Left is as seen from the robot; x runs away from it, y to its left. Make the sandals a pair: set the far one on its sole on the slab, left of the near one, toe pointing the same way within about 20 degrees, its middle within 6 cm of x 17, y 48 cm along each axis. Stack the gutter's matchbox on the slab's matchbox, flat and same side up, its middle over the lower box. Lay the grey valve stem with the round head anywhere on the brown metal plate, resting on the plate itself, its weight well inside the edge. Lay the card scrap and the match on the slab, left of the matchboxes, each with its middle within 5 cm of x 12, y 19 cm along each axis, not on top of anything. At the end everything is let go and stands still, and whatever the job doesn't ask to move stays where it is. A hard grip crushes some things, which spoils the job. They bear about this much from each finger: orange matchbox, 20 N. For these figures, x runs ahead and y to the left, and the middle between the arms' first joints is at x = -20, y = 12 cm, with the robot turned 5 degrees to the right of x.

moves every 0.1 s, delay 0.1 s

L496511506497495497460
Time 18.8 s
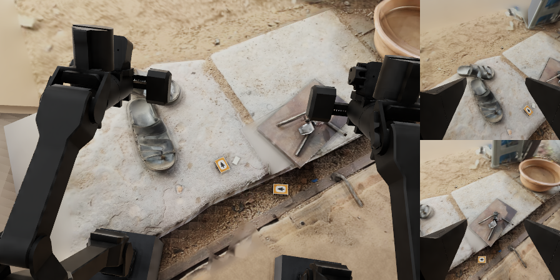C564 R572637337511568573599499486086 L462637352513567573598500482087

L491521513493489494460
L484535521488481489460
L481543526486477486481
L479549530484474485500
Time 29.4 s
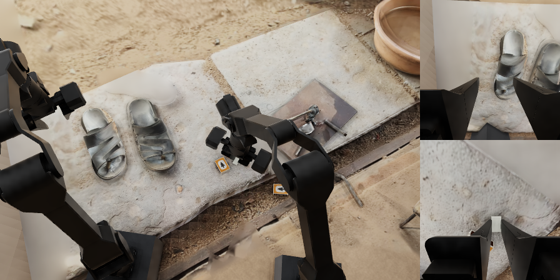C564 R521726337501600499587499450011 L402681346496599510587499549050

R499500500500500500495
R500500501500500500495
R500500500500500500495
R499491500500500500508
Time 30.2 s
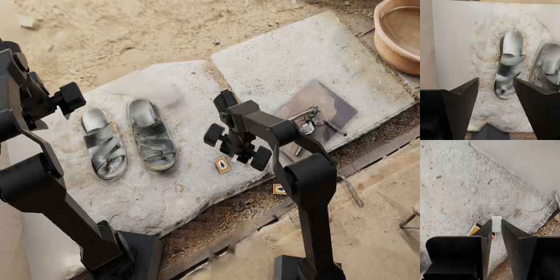C564 R518719338501600499587499451011 L402681346496599510587499549050

R483491503
R491497501
R498499500
hold
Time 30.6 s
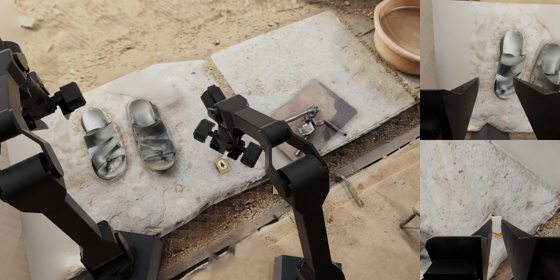C564 R513717338501600499587499450011 L402681346496599510587499549050

hold
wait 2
R486500502
R473499505
R458501508
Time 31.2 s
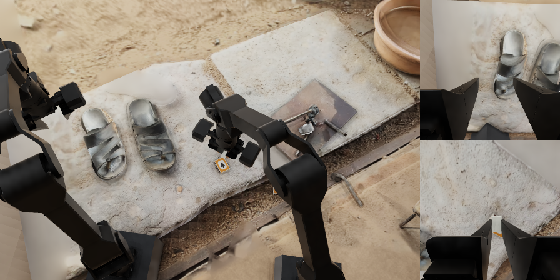C564 R510717339501600499587499451011 L402681346496599510587499549050

R451503509
R462512507
R477520504
R492521502
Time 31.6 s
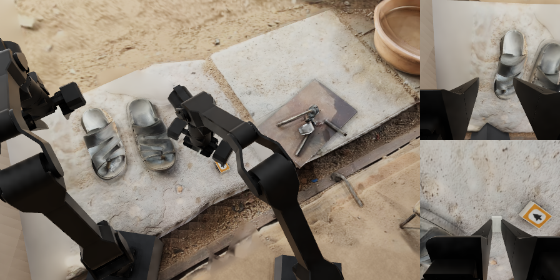C564 R494722342501600499587498450011 L402681346496599510587499549050

R496516501
R499508501
R500503501
R500499501500500501515
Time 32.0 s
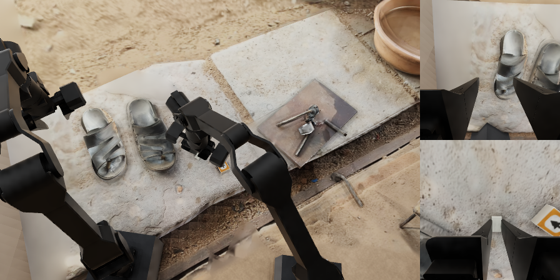C564 R493726342501600499587498451011 L402681346496599510587499549050

R500500500500501500515
R500500500500500500509
hold
hold
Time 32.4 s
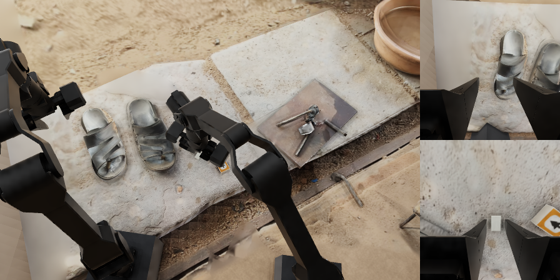C564 R493726342501600499587498450026 L402681346496599510587499549050

hold
hold
R502487499
R504475498
R525475494501493500492
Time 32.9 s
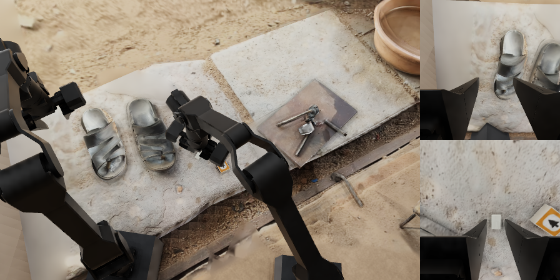C564 R493721342501600499587499450026 L402681346496599510587499549050

R545484488500486499492
R559494485500481499500
R562499483500480499500
R563502483501480499500
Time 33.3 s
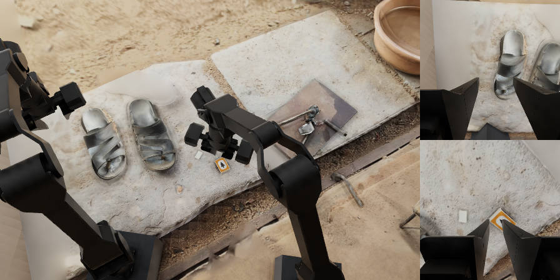C564 R514717336501600498596498471018 L402681346496599510587499549050

R564501483501480499500
R561502483500481499500
R557502484500482499500
R544501488500486499500
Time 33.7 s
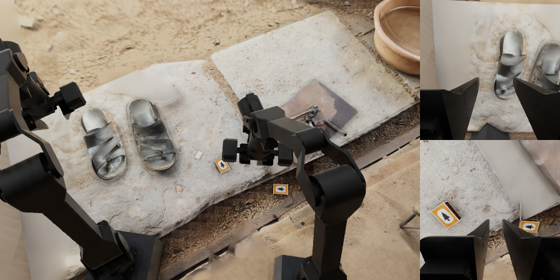C564 R538717330501600499600499497018 L402681346496599510587499549050

R533500491500489500500
R515500496501495500500
R505500499
hold
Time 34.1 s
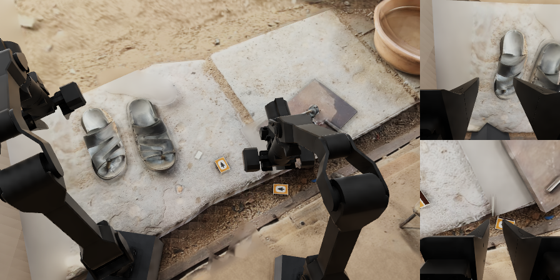C564 R547717327501600499600499507018 L402681346496599510587499549050

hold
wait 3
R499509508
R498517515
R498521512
